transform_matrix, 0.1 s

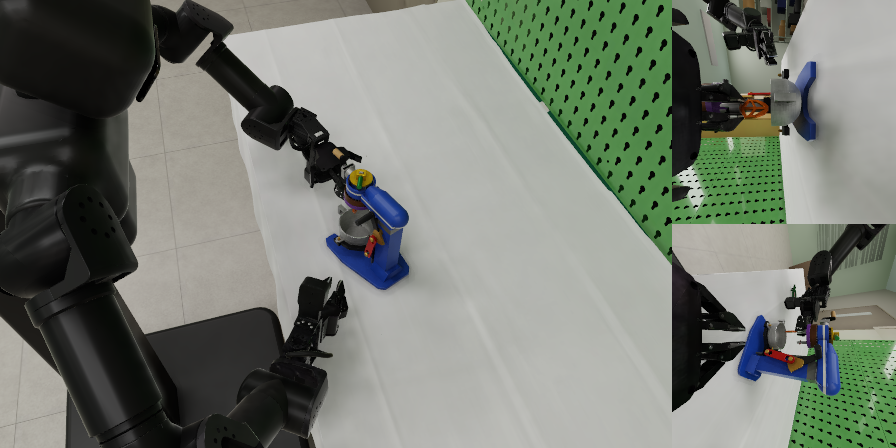R 377 -85 75, 51 80 -32, 84 -54 0, 15. L 471 102 131, 37 -91 -19, 93 38 0, 17. Camera 242 -662 1050, 14 60 -79, 97 -23 0
right matrix: 0.176 0.842 0.510 0.377 0.272 -0.540 0.796 -0.085 0.946 -0.001 -0.324 0.075; gripper: 0.015
left matrix: -0.074 0.926 0.369 0.471 0.180 0.377 -0.909 0.102 -0.981 -0.001 -0.195 0.131; gripper: 0.017

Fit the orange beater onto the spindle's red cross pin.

right matrix: 0.176 0.842 0.511 0.377 0.272 -0.540 0.797 -0.085 0.946 -0.002 -0.324 0.075; gripper: 0.016
left matrix: -0.071 0.927 0.369 0.479 0.177 0.376 -0.910 0.085 -0.982 0.001 -0.191 0.125; gripper: 0.004
